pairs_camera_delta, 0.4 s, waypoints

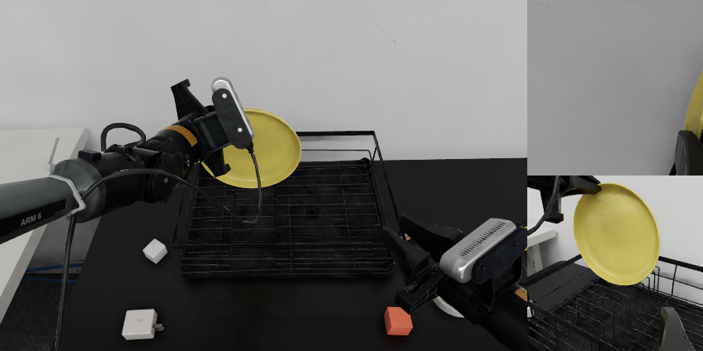R 170 71 477, -55 -50 67, 83 -43 36, 28. L -66 -95 606, 32 -42 85, 39 87 28, 3. Camera 679, -4 -68 -73

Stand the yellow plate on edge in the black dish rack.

R: position x=+1 y=+1 z=+1 rotation rx=-0.3 ry=+0.0 rz=+0.0 grip=+1 | L: position x=+1 y=+1 z=+1 rotation rx=+0.2 ry=+0.1 rz=-0.4 grip=-3
